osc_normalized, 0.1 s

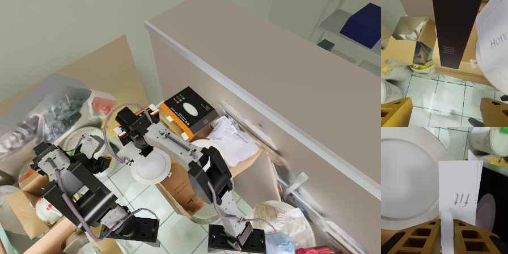R 278 202 130, 16 26 -95, 52 79 31, 8. L 239 344 122, 64 -38 -67, -51 -86 0, 61. Camera -84 -12 890, 53 2 -84, 9 -100 3

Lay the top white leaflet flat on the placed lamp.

[-0.038, -0.057, -0.032, 0.000, 0.000, 0.000, 1.00, 0.000, 0.000, 0.000, 0.000, 0.000, 0.000, -0.31]
